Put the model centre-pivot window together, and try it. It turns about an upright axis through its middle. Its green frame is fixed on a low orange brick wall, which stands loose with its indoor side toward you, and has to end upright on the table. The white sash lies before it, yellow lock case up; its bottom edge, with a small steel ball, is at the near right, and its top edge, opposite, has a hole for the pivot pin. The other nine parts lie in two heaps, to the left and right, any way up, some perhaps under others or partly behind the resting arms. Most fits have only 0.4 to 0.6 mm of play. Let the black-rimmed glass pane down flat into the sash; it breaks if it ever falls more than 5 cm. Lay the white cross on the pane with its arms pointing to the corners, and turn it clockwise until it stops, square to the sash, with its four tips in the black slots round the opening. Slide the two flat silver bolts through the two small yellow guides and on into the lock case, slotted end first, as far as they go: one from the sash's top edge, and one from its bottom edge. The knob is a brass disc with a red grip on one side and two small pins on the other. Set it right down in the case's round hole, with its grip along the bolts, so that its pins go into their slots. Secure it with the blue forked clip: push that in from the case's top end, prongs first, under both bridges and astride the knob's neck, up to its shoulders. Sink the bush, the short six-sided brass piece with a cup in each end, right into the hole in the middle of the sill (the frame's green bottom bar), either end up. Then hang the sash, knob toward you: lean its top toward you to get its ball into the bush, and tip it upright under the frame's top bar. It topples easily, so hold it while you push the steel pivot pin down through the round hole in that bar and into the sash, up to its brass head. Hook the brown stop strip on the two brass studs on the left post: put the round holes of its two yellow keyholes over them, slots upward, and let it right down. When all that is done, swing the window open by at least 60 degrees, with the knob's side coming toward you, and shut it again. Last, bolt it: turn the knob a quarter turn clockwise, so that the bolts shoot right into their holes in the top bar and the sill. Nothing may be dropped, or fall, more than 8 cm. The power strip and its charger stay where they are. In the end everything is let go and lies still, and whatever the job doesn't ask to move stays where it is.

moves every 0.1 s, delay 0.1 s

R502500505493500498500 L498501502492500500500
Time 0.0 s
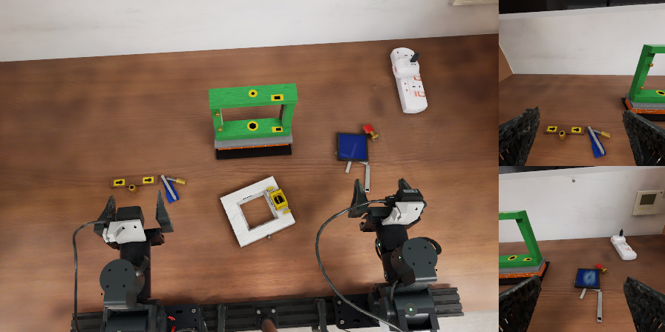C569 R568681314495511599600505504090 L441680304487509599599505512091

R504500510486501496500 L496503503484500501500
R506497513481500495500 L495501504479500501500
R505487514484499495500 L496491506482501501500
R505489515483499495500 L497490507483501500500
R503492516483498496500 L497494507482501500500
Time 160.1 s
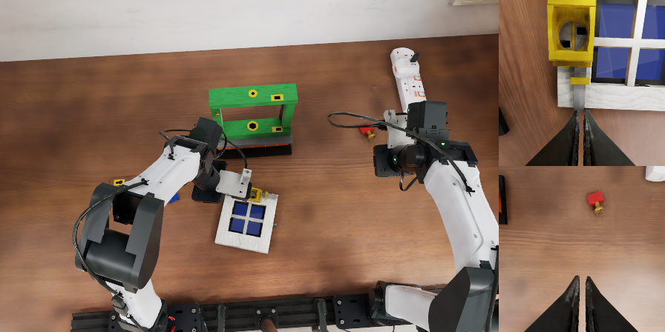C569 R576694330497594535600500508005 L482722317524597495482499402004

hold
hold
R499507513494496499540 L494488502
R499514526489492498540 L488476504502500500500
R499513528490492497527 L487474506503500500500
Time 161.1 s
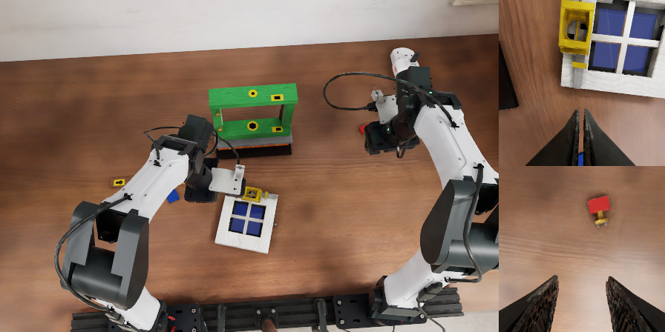C569 R578703344497599513598501518051 L478715315525597499491501400004

R502514539490489495500 L477496497499480503500
R502515539489488495500 L477495497500480503500
R502516539488488495500 L477496496499479503500
R501516539490488496500 L477497496499480503500
R501522531493490496500 L476496497499477502500
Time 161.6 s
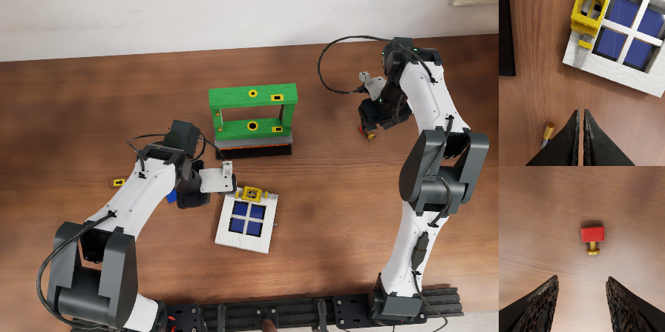C569 R579709359500600494596502529051 L472712314523597505514501401004

R501526524495492497500 L474495498499475502500
R502524514498495497500 L472493499500472502500
R503521507500497498500 L472492499500471502500
R501512502500497498500 L472492498500471502500
R500509498498498499500 L472493498499471501500
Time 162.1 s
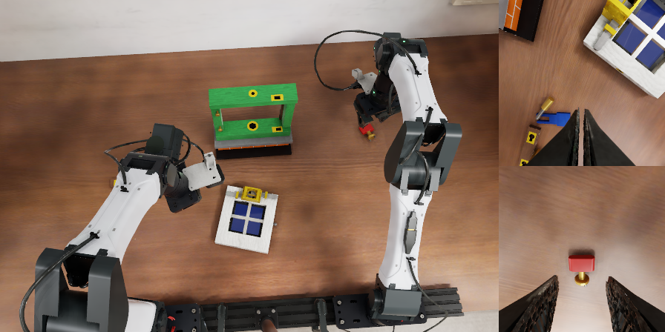C569 R581718367503599489594501534051 L465708313520597513543503410004

R500506497 L471494495499470501500
R500506497 L470495492498470501500
R499506497 L470495491498470501500
R499506497 L470495491498470500500
R500506497 L470495490498470500500
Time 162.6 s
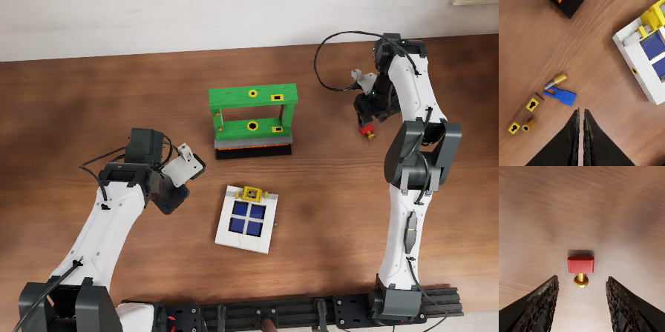C569 R581718367504599489594500535051 L457703313516596522571505430004

R499506497 L470495490499471500500
R499505498 L470495490499471500500
R499504498 L470496490499471499500
R499502499 L471496490499470499500
L471496490499470499500
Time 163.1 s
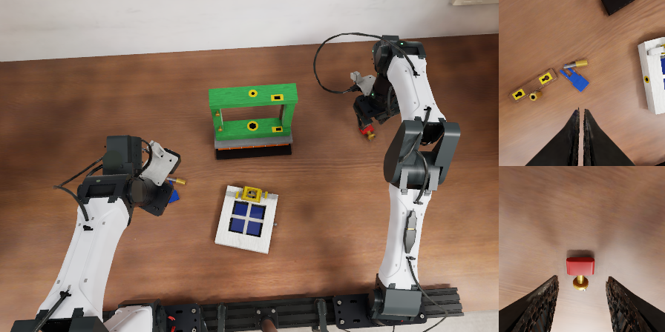C569 R581720366504599488593500536051 L448699311510595530591504458004

L472497489499472499500
L474499490498475499500
L477500490498478499500
L483503491497485500500
L485503492497487501500
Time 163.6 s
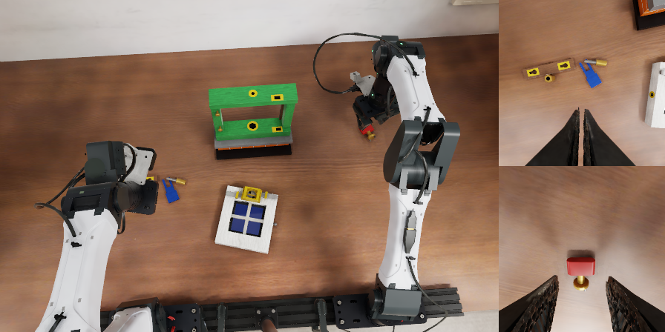C569 R581720366504599488593500536051 L441695310504593535599501487004

L485503491497488501500
L483502491498487501500
L482502491498486500500
L483502491498486500500
L486504492497489501500
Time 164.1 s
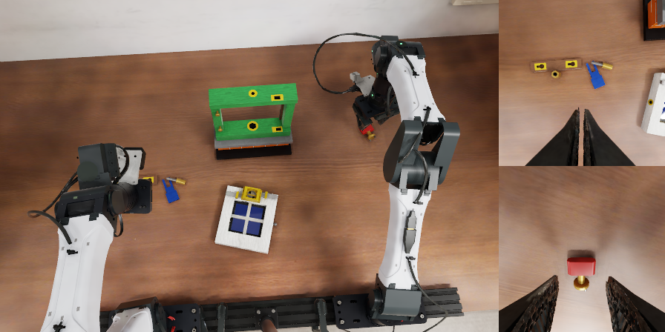C569 R581720366504599488593500536051 L439693309502593538600499499004

L489505492497493501500
L490506493496495502500
L490507493496496502500
L491506493496497502500
L491506493496497502500
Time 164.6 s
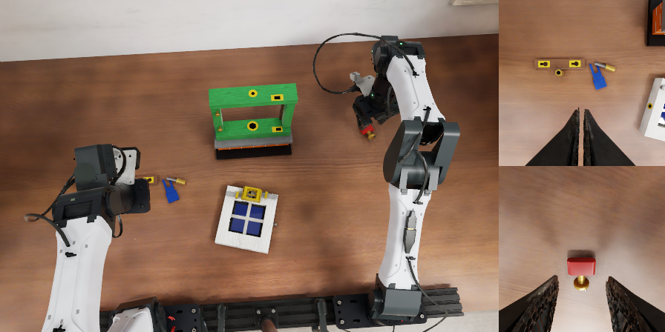C569 R581720366504599488593500536051 L438693309500593538600498505004

L493506494497498502500
L495505497498499501500
L497503498
L499502499
hold
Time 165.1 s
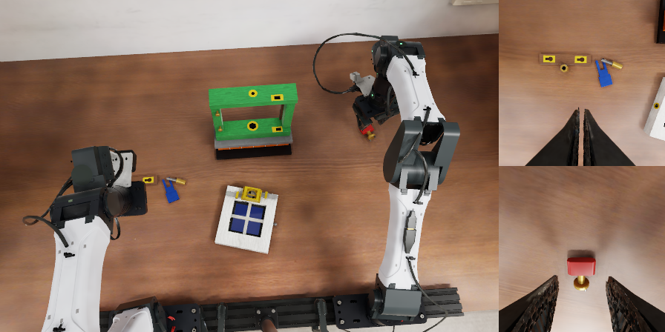C569 R581720366504599488593500536051 L435694307498593536600499507004

hold
R498505500
R497510500
R496511500500499500500
R496509501
R498505502
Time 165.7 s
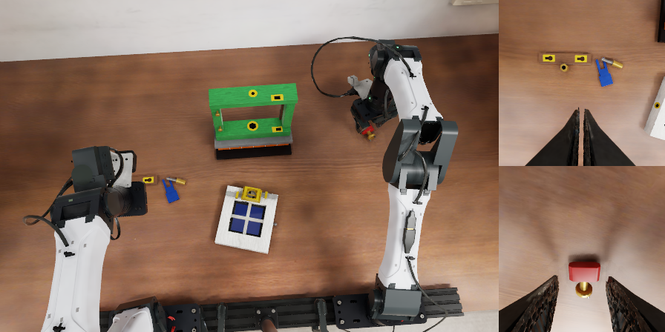C569 R580723366504599486593501537051 L435695307498594535600499507004

R500506502
R502507502
R504509501501501499500
R505509500
R505505500
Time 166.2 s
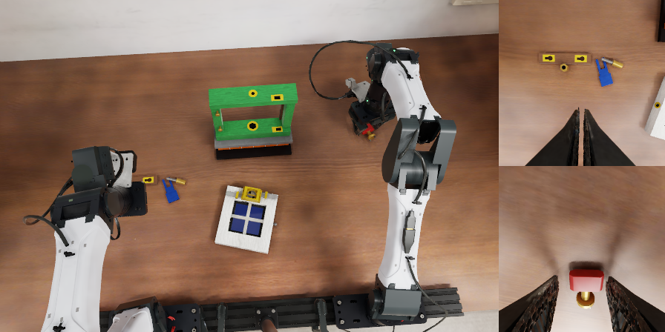C569 R580726365504599487593501537051 L435695307498594535600499507004

R504501502
R504501502
R504501502
R504501502
R504501502
R504501502
R503501502
R502500502
R502500501
R502501501
R502501501
R502500501
R502501501
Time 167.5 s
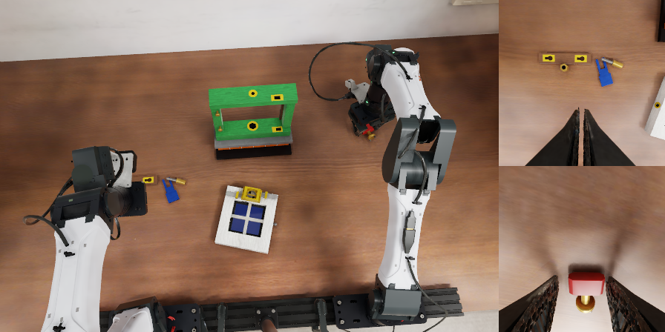C569 R580726365505599487593501537051 L435695307498594535600499507004

R502500501
R502500501
hold
R502500501
R502500501500501500492
R502500501500500500492
R502500500500500500484
R501501499499501500484
R500501498499501500484
R500501498499500501484
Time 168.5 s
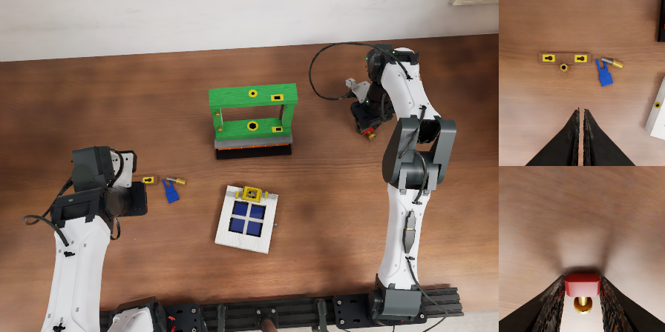C569 R580726366506599488593499537035 L435695307498594535600499507004

R498501498499500501492
R498501498499500501492
R498501498499500501492
R498501499
R498501499
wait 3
R508494490501495500490
R518487481502491500490
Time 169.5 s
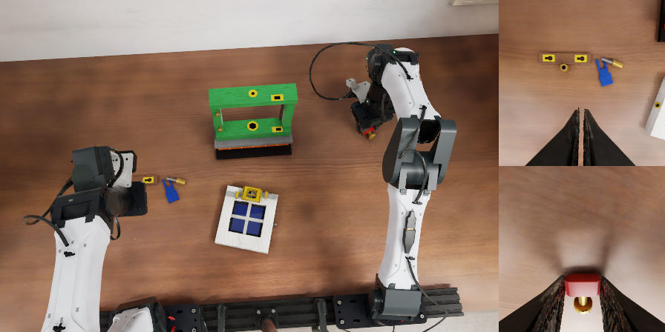C569 R581726366506599489593499537035 L435695307498594535600499507004

R520485477501490499490
R525483474501487499490
R525480474502485498490
R524479474502484497490
R522479479503485497490
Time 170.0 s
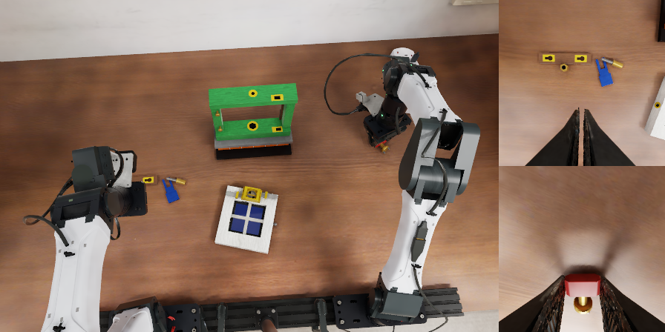C569 R589726356505599487589501546035 L435695307498594535600499507004

R518479485505487497490
R513479491505489497490
R508484496504492497490
R504489500503494498490
R502493500503496498490
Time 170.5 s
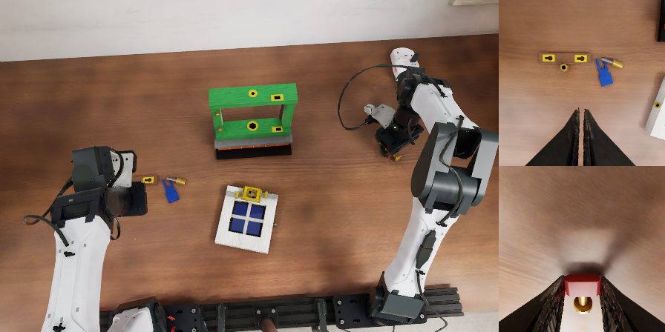C569 R594726349507599488583501555035 L435695307498594535600499507004

R501494501502497498490
R501495499502497498490
R501498500502498498490
R501501499501498498490
R501502499
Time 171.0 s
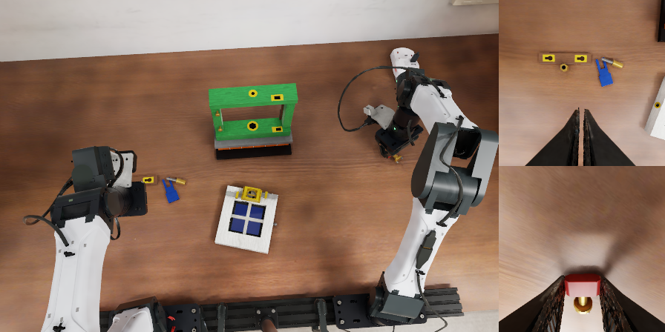C569 R594726349508599488582500557035 L435695307498594535600499507004

R501502499
R501502499
R501502499
R501501499
R500501498500498499520
R500501498500498499520
R500502497500498499513
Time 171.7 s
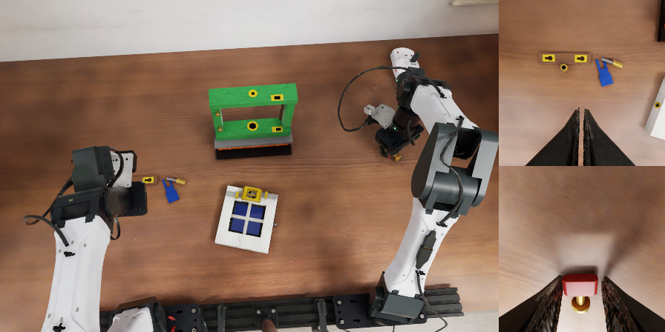C569 R595726350509599489582498557041 L435695307498594535600499507004

R495502494
R495502494
R495502494
R495502494
R495502494
R495502494
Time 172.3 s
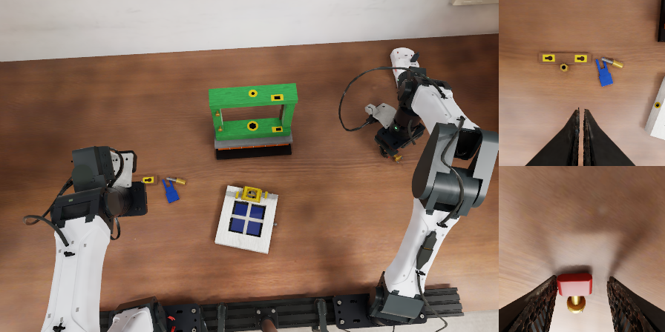C569 R596726351511599491582496557053 L435695307498594535600499507004

R497502494
R497503494
R497502494
R497503495
R498502497
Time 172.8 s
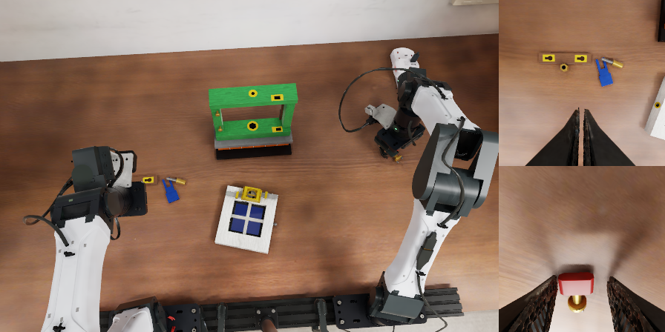C569 R596726350511599491582496558053 L435695307498594535600499507004

R498502498
R498502498
R498502498
R498502498
R498502498
R498502498
R498502498
R498502498
R498502498
R499483503501500501500
R499464507504500500500
R496460513498499496500
R494457525495499491500
R496468533495499488500
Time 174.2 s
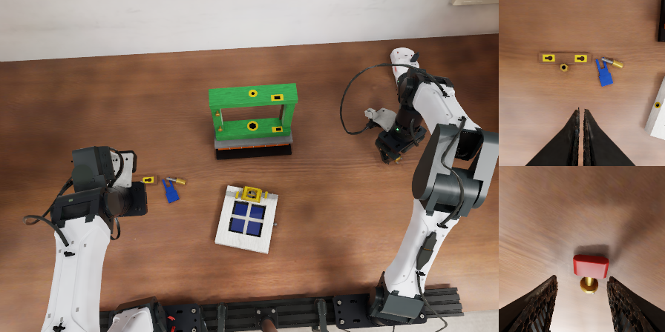C569 R594720346510598481581503559053 L435695307498594535600499507004

R499490525492500486500
R505502515495501489500
R509502512501502492500
R509497510504502494500
R508496510505502495500
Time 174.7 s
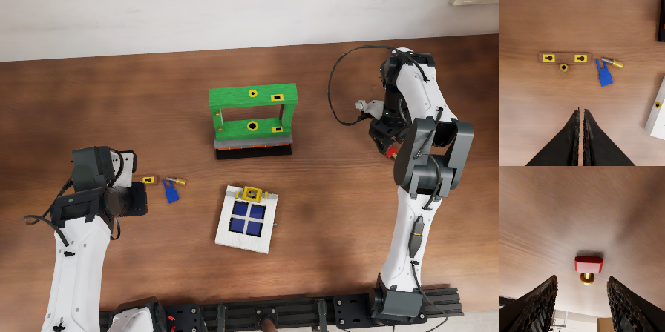C569 R592719349519593468579505560053 L435695307498594535600499507004

R508499508504502496500
R507501505503502497500
R506500505503501497500
R506498506503501497500
R506495508504501497500
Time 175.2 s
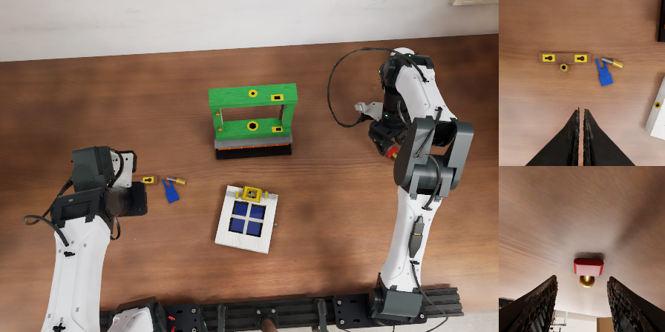C569 R593720349520593468580504560053 L435695307498594535600499507004

R506495508504502497500
R506495508504502497500
R506495508504501497500
R506495508504501497500
R505495506503501498500
R503495505503501499500
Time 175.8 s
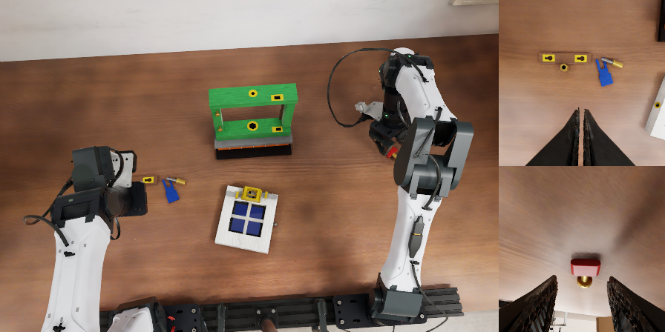C569 R594721349521592468580502560053 L435695307498594535600499507004

R502495505
R501495505
R501495504
R500496502
R500498501
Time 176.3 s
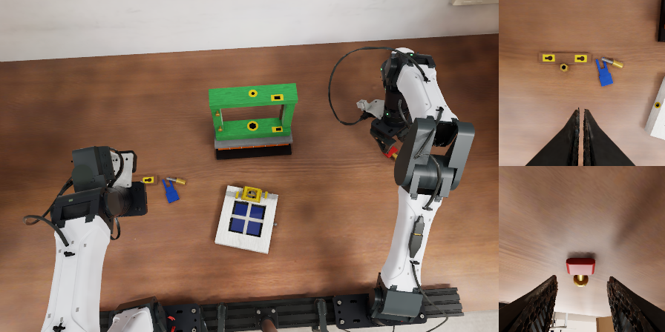C569 R594720351522593470580500560053 L435695307498594535600499507004

R500498500
R500498500
R500498500
R500498500
R499498500
hold
R499498500
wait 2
R500504499
R500508497
R500511493
R500511490497500500500
R500510491497500500500
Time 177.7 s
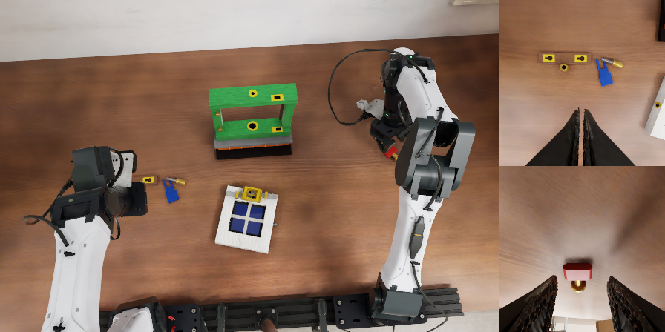C569 R595721352522594473580499560053 L435695307498594535600499507004

R501510492
R501511492
R502511492497500500500
R502508492
R501507493
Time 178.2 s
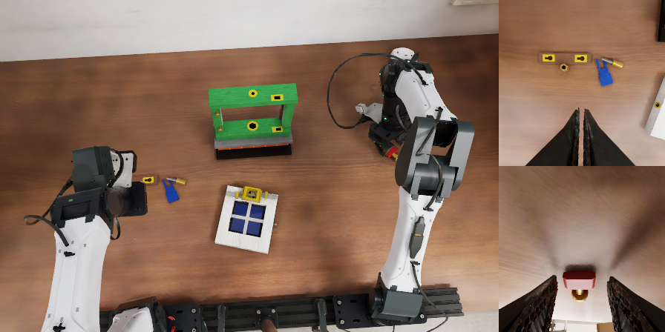C569 R595725351522594472580499559053 L435695307498594535600499507004

R501506493497499500500
R500506493497499500500
R500506493497499500500
R500505493497499500500
R501504495
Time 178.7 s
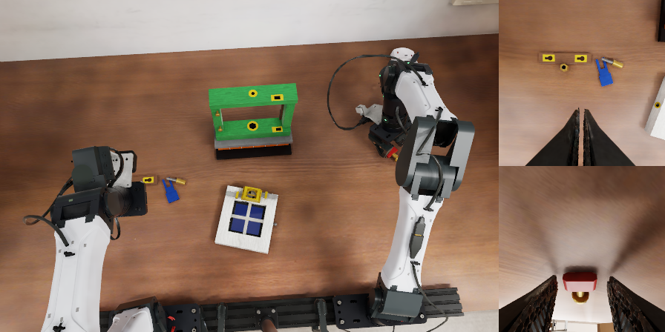C569 R595725350522593472580499559053 L435695307498594535600499507004

R501502497
R501502498
R500501499
R500501499499500500492
R500500500500500500492
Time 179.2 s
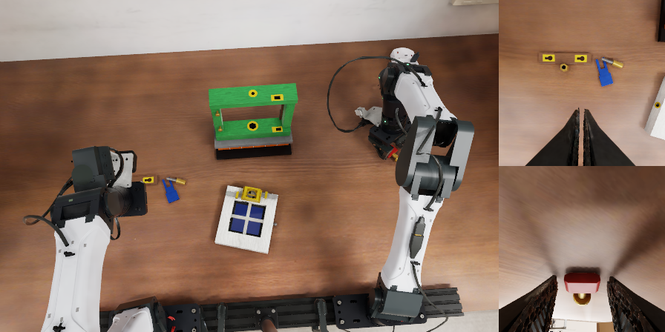C569 R595726349522593470580500560052 L435695307498594535600499507004

R500500500500500500484
R500500500500500500484
R500500500500500500484
R500500500500500500484
R500500500500500500492
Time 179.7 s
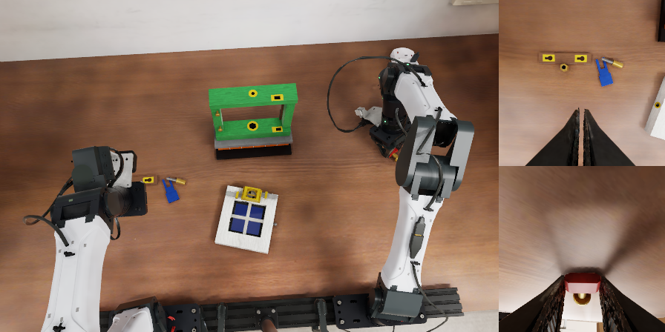C569 R595726349522593470580500560035 L435695307498594535600499507004

R500500500500500500492
R500500500500500500492
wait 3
R487491492504501494490
R474482484509501487490
R466479477512502484490
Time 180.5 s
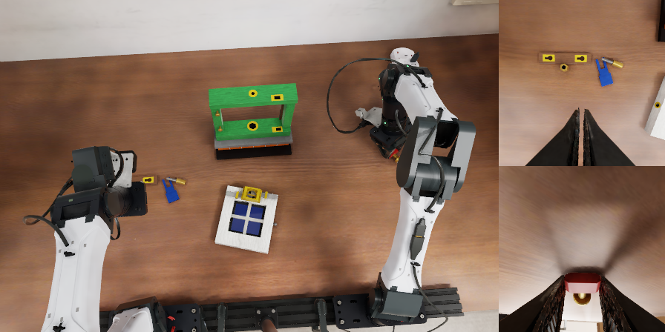C569 R594726347525593472580497560035 L435695307498594535600499507004

R462477478514503483490
R473481483512505486490
R478485481513506486490
R476487479516506486490
R479487481514505488490
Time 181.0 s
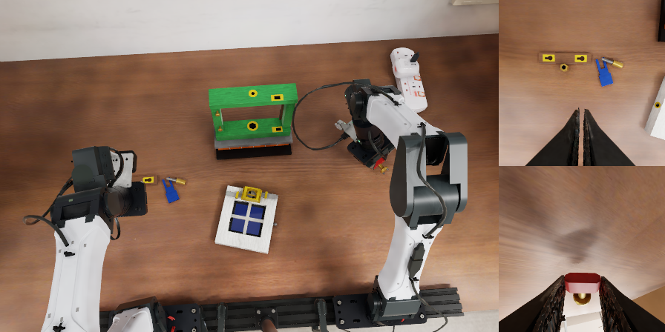C569 R581720338541590486578474558035 L435695307498594535600499507004

R476485483516504489490
R476485482519505490490
R480487483516504491490
R477487483518504493490
R476488482521505494490
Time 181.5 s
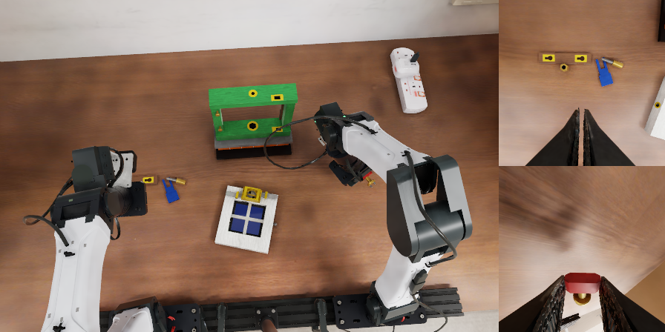C569 R571715329551586502574455550035 L435695307498594535600499507004

R481491485517504495490
R478490487519504498490
R476490485522504500490
R470489481524503501490
R468487483526504502490
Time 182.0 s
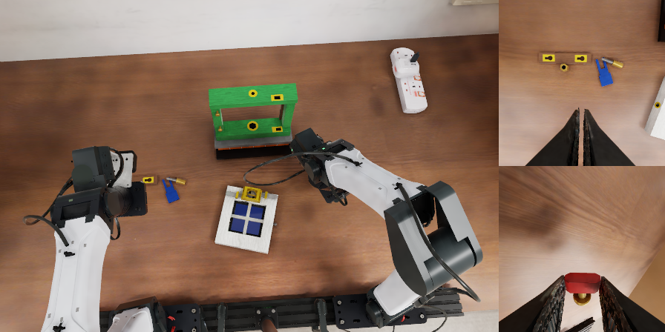C569 R561712321553582520573444539035 L435695307498594535600499507004

R468488487527505504490
R469488489528505505490
R469487492528505506490
R469487494528505507490
R468488497528505509490
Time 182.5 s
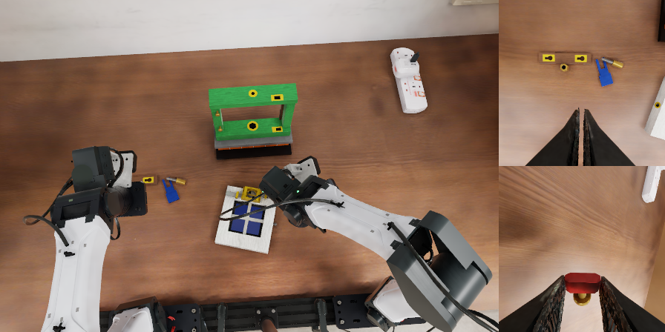C569 R549709314549576542575439524035 L435695307498594535600499507004

R468488498529505510490
R468487500529504510490
R468488502528504510490
R469491504527504510490
R468492505527503510490
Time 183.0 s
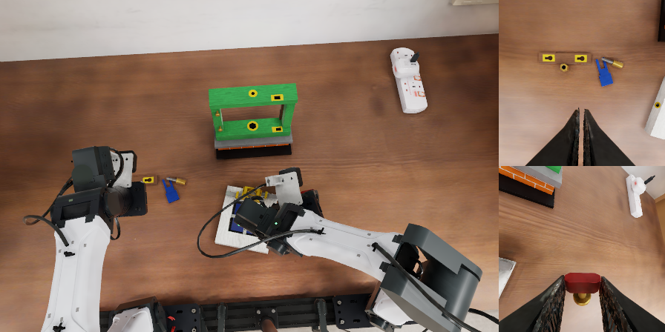C569 R533704312539564567584446502035 L435695307498594535600499507004

R466491506526502512490
R464489507526502514490
R464488508525501515490
R462488508524501516490
R462487507523501516490
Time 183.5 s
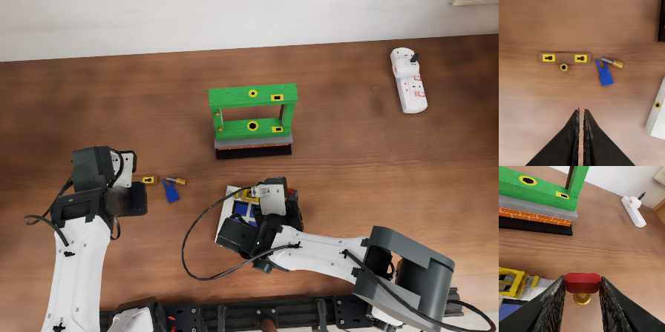C569 R521703314530549582592463489035 L435695307498594535600499507004

R462488506522501516490
R463488506521500517490
R466488505520500516490
R475491503515501510490
R483500500511501505490
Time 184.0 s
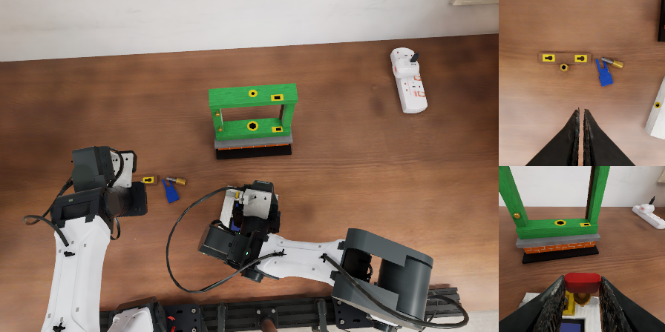C569 R508700316519534592598492483035 L435695307498594535600499507004

R484504500510501505490
R484505500509500505490
R488507499507500502490
R492507498505500499490
R496509497503500497490
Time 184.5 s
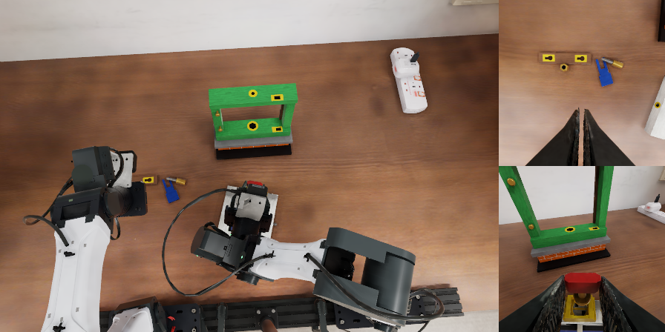C569 R503701317517527595598503482035 L435695307498594535600499507004

R496510496503500497490
R497512496502500497490
R497512496502500497490
R497509497
R496506497
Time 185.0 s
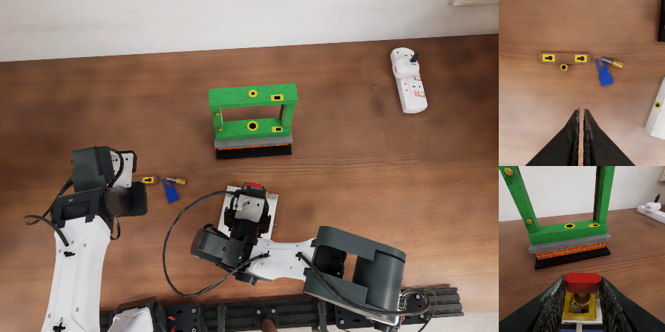C569 R503703317517526595598501482035 L435695307498594535600499507004

R497505497
R497505496
R497505496
R497505497
R497503498
R498499499
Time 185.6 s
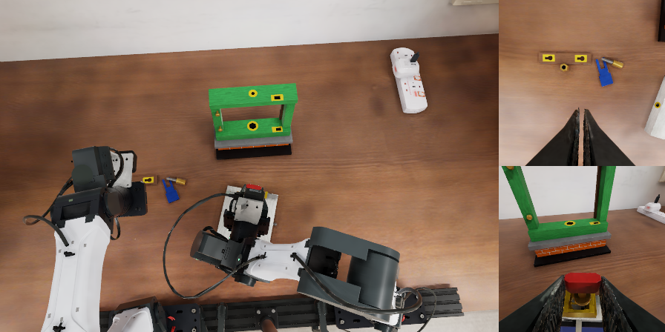C569 R502705317517525595598500482035 L435695307498594535600499507004

R498498500
R498498500
R498499500
R498499500
R498499500
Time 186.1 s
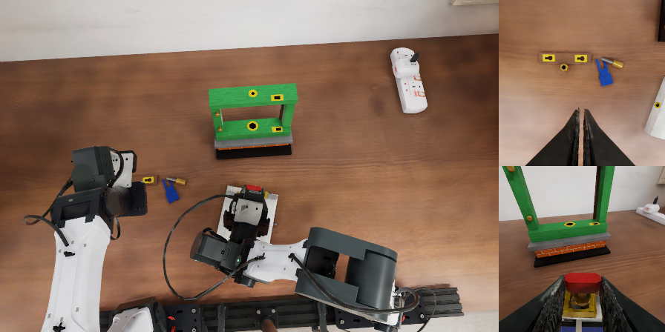C569 R502705316518524595598500482035 L435695307498594535600499507004

hold
hold
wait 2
R499503500501499500490
R499505501
R501509501501499498490
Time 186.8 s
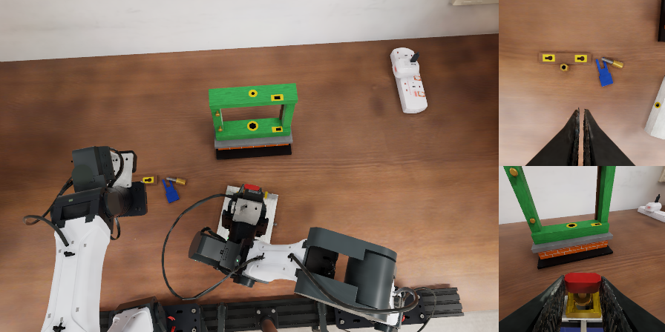C569 R501704317517523596598504482035 L435695307498594535600499507004

R505512500501499495490
R508510499501500494490
R510509498499500493490
R510506498499500494490
R509506498499500495490
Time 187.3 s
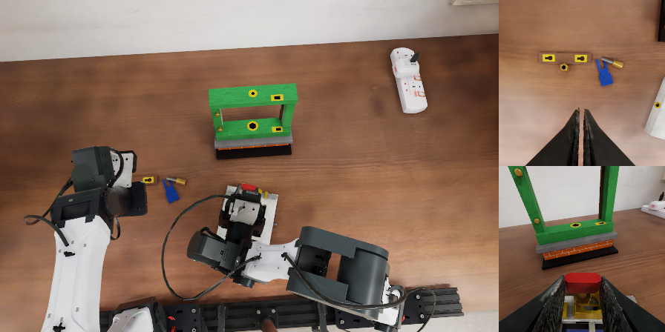C569 R499706317516522596598506483035 L435695307498594535600499507004

R509506498499500495490
R509506498499500496490
R507505498499500496490
R504502499
R502501500
